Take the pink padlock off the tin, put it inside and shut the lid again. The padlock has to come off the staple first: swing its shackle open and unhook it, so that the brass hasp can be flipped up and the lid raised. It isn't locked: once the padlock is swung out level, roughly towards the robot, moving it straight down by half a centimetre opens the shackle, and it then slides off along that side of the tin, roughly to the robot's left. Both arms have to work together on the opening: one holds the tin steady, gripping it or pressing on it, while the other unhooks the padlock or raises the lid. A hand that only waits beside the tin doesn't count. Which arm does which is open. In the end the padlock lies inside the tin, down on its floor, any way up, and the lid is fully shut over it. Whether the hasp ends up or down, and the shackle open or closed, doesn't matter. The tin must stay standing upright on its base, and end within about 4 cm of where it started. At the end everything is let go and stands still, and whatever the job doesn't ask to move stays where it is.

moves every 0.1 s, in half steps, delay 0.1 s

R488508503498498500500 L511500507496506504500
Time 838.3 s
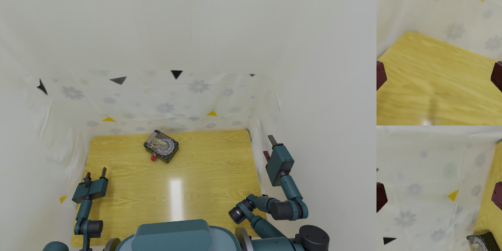C561 R582699338493535594504594466086e566744283 L380760328492534594594471519086e400753191

R469510508498494498500 L523502516492510505500
R443526513496488496490 L546502532483522509493
R420542520494482496490 L565504545477532514493
R400554524493478493487 L582500559472540520490
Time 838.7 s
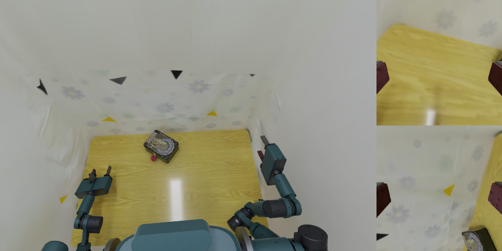C561 R574705340489538592508593463079e563748274 L388762332502544590597478509081e392756201

R387560527491476493489 L595502566466544523491
R385564527489476493486 L597498570468542524489
R386562525491476491489 L595494572470540522491
R385560527491476491486 L595496572472538520489
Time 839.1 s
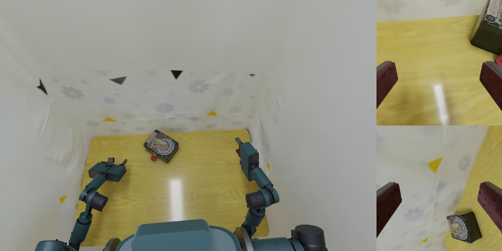C561 R551718346475546585521589458061e560753257 L409763345520567572598493480066e378758235

R385560527491476493488 L595494570476536518492
R385558527491476493486 L590498551479530514492
R385558527491474493489 L585498537481524513494
R385556529491474491486 L576502506487518509500
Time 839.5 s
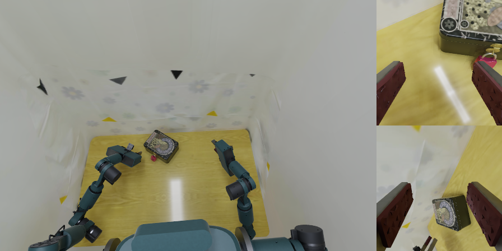C561 R527733352463555575534583456042e559753254 L429765357526581552590499456053e380750266

R385556529491476491489 L568504483492512505500
R385556527493476493486 L555512470494506504500
R385556527493474493488 L545510465498504502500
R383554527491474491486 L528508474
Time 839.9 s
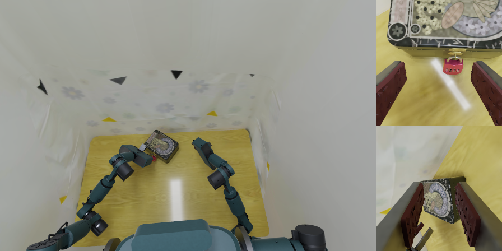C561 R503747358454563563547577457023e556750261 L442767353526586544586500448052e387747273

R383554527491476491489 L517504485
R398546526495478494492 L507502493
R410538523494480496495
R435524515496488496494
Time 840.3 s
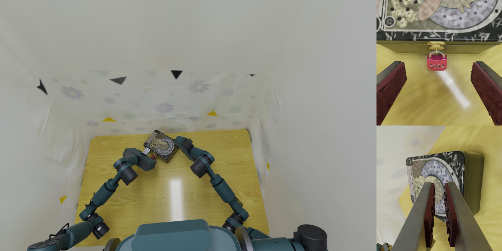C561 R481760364448570549558571460006e552744271 L446768350527586543585500447052e390748271

R457510509500492498495
R478502504
R490494501
R492494499
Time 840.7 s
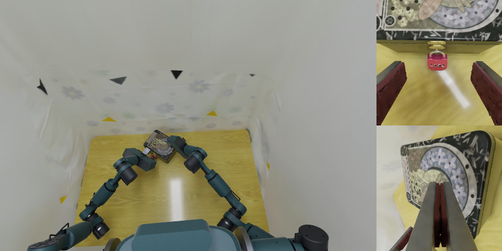C561 R474764366447571545561570462000e550741276 L446769350527586543585500448052e390748271

R494494500
R494492500
R492492499
R496496500
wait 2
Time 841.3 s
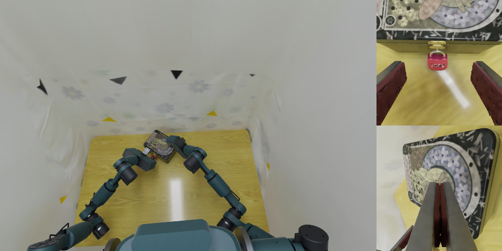C561 R473763365446571545561570462000e550741276 L446769350526586543585500448052e390748271

R498504502
R500510504
R499520508500502500500
R499528510
R499530508500502500500
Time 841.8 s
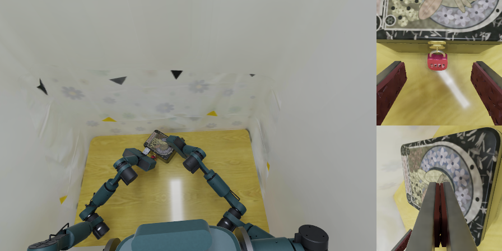C561 R472766367446571546560570462000e550741276 L446769350526586543585500448052e390748271

R499530508
R502522504
R502516500
R504512498
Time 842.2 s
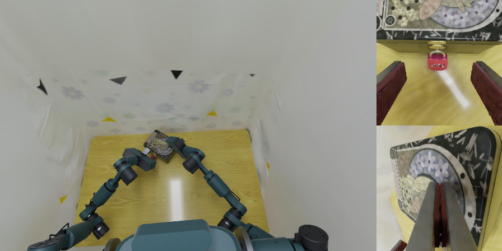C561 R472771368446571546560570462000e550741275 L446769350526586543585500448052e390748271

R506510498
R508508495 L504500498
R513504491 L506498496
R519502489 L511500493
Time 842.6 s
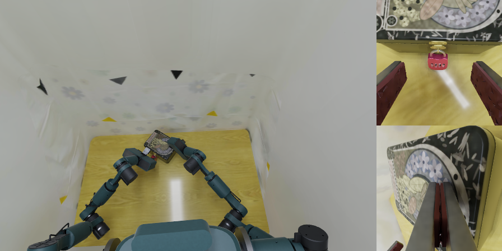C561 R474772367446570547559571462000e551743274 L446768350526586544585500448052e390748271

R521502488 L517500489
R521504488 L519500487
R517504489 L519500489
R513502493 L515500493
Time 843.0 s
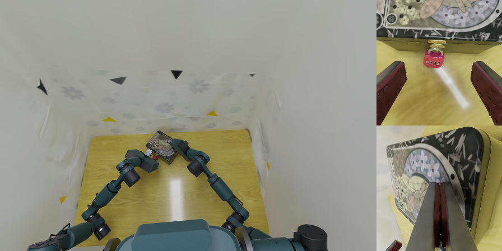C561 R478772365446570547559571462000e553745271 L450768348526586544585500448052e392749271

R508502495 L508500495
R504502496 L504500496
hold
hold
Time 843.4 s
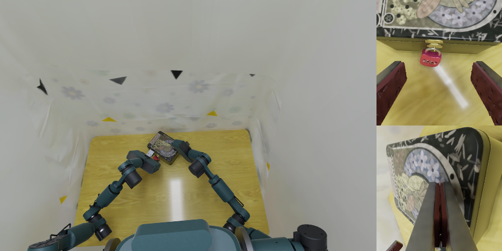C561 R479772364446570547559571462000e554746270 L451768347526586544585500448052e393749270

hold
L500506502
L500510504502502498500
L501522508506502495500
L501532510508502495500
L501540510513504493500
L503546512515504491500
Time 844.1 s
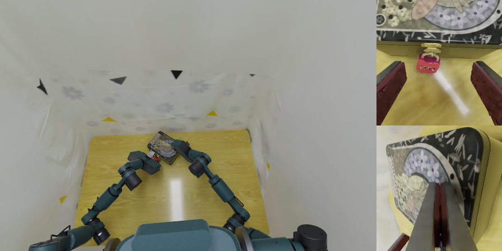C561 R479772364446570547559571463000e554746270 L453773349531582548584499446052e391752265

L503548512513504491500
L503542512513504491500
L501534508513502491500
L504528506513500491500
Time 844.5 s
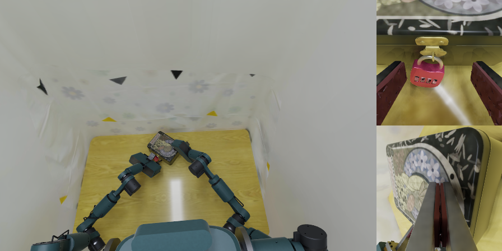C561 R479772364446570547559571463000e554746270 L454781352538574556583499444052e386756256

L504522504511500493500
L502516502508500495500
L502510502506500496500
L502506502
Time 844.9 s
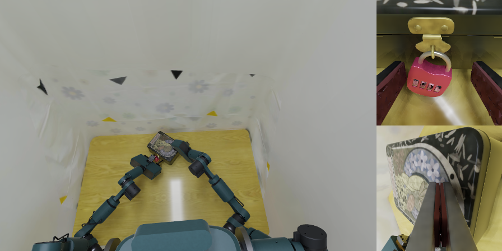C561 R479772364446570547559571463000e554746270 L454785353542567561583499444052e385757250

L500504500
hold
hold
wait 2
L496502502500500498493
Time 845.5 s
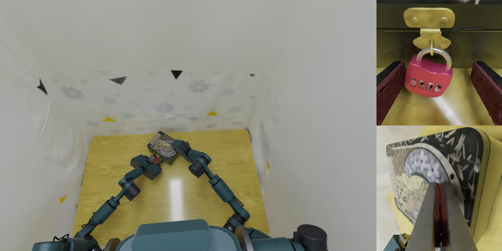C561 R479772364446570547559571463000e554746270 L454786353542567562583499444052e385758249

L492504501500500498493
L494504500500500500487
L498502500500500500487
L500500500498500502487
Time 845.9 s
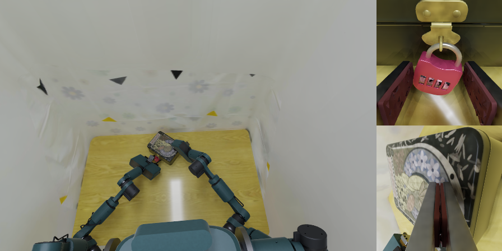C561 R479772364446570547559571463000e554746270 L453786353542566562583499444038e384758249

L500500498494500505487
L498500496487500509487
L496498496483500511493
L496496496479500514493
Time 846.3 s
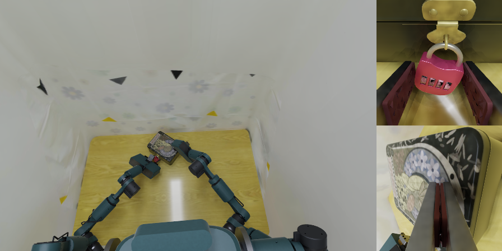C561 R479772364446570547559571463000e554746270 L452787353539572557583500444036e385756254

L496496496474500518493
L498494496474502518490
L498492496475502516490
L498492496475500516490
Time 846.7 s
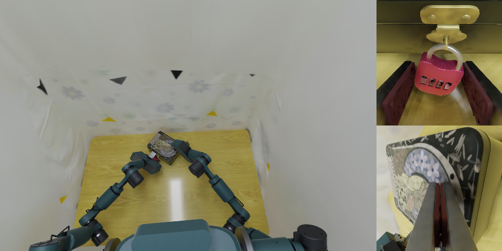C561 R479772364446570547559571463000e554746270 L451786352529586542583500444036e390751267

L498492498474500518490
L498492498474500518490
L498492496474500518490
L500490498476500518490
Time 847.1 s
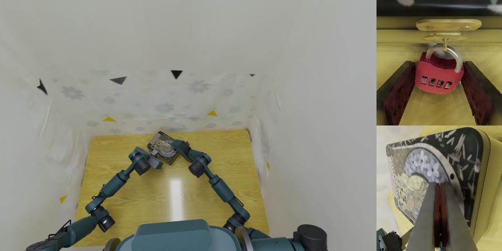C561 R479772364446570547559571463000e554746270 L451786351516596524583500444035e397743279

L498488498477500516490
L498490498475500516490
L500490498477500516490
L502492500483500513490
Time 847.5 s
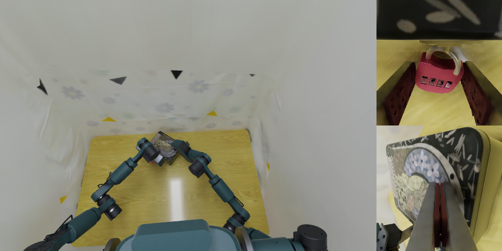C561 R479772364446570547559571463000e554746270 L450785350503600505583500444035e405732289

L502496500485500509490
L500500500492500505490
L502502502
L498504502
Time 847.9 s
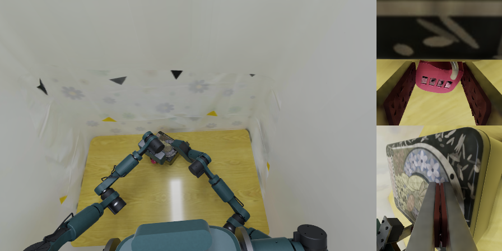C561 R479772364446570547559571463000e554746270 L450784350497600496583500444035e411726294

L496504502
L494504504
L492502505
L489502507
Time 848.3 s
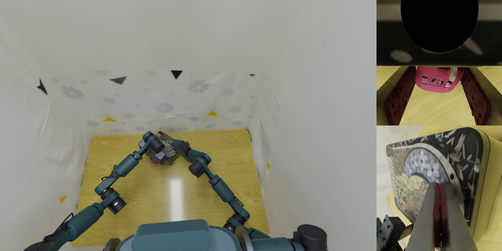C561 R479772364446570547559571463000e554746270 L450785350497600495582500443035e411725294

L487502507
L485502507
L483502507
L486502505
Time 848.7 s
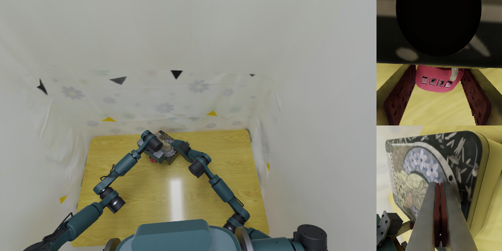C561 R479772364446570547559571463000e554746270 L448785352498600496582499443035e409725294

L486502503
L488502503
L490502501
L494502500
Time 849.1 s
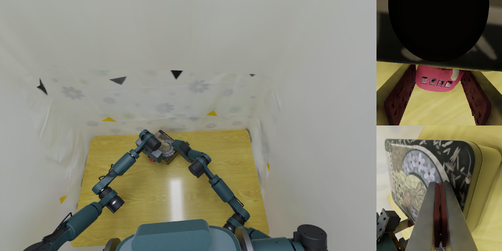C561 R479772364446570547559571463000e554746270 L446785353498600496582499443035e408725295

L494502500
L496502500
L496502498
L496502498
L496502500
hold
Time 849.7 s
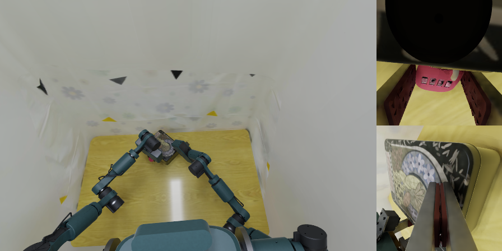C561 R479772364446570547559571463000e554746270 L446785353498600496582499443034e408725295

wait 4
L496502498
hold
hold
hold
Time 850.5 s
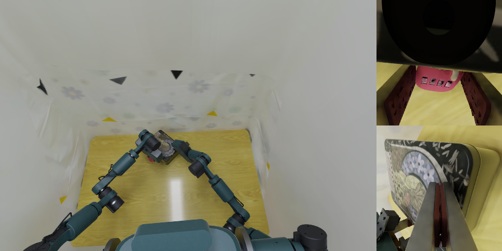C561 R479772364446570547559571463000e554746270 L446785353498600496582499443034e408725295

L498500498
L498500496498498502490
R502500500500496500500 L499502492498494502490
R502500500500492500500 L501500488500492500490
R502500500500492500500 L505500486500492500490
R504500498500490500500 L505502484498490500490
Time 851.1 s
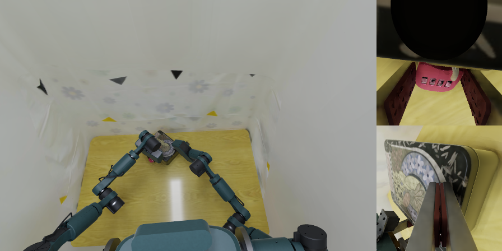C561 R479772364444570545560571464000e555746271 L446785352498600496584500446034e408726294

R504500498500490500500 L505500484498490500490
R504500498500490500500 L507500485500490502490
R502500498500488500500 L507500487500490502490
R504500500500490500500 L507500487500492500490
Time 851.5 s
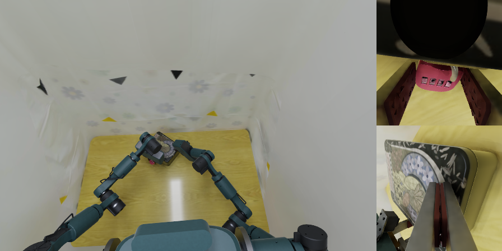C561 R480772364441570541563571470000e557746273 L447785348498600495589500454034e409728292

R504500500500492500500 L507500487500492500490
R502500498500492500500 L507502489498492500490
R502498500500494500500 L505502492
L502500494500498500490
